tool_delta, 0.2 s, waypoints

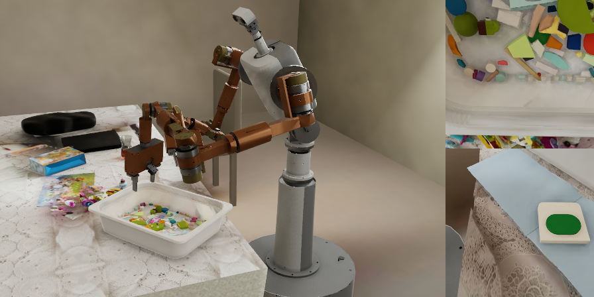R -148 748 1884, 21 57 -79, -97 -1 -26, 84. L -288 720 1606, -9 99 7, -54 1 -84, 84. Base. Camera 871, 0 34 94, 100 0 0

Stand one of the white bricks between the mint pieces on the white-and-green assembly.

R500500500499501501500 L500500500500500500500 B510500499
